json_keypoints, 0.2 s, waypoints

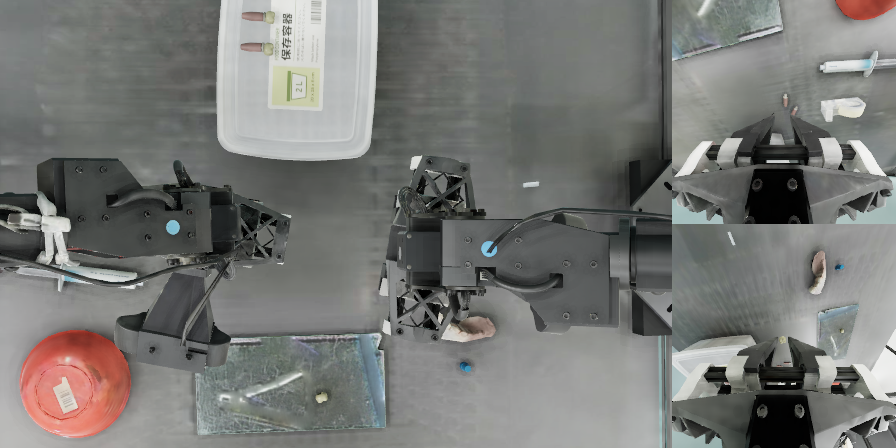R 2 -115 124, 0 1 -100, -98 18 1, 13. L 24 70 66, 0 -2 -100, 18 98 -2, 25. Camera 16 12 859, 1 -8 -100, 0 -100 8
{"right": {"points": [2.0, -115.8, 244.5, 17.8, -117.8, 124.4, -14.7, -111.8, 124.6]}, "left": {"points": [23.5, 72.7, 186.2, 27.9, 92.5, 65.8, 19.9, 48.1, 66.7]}}

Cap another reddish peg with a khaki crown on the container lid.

{"right": {"points": [1.8, -115.8, 244.5, 11.2, -116.5, 124.5, -8.4, -112.9, 124.6]}, "left": {"points": [23.5, 74.5, 178.2, 27.2, 98.4, 58.4, 18.6, 53.2, 58.0]}}
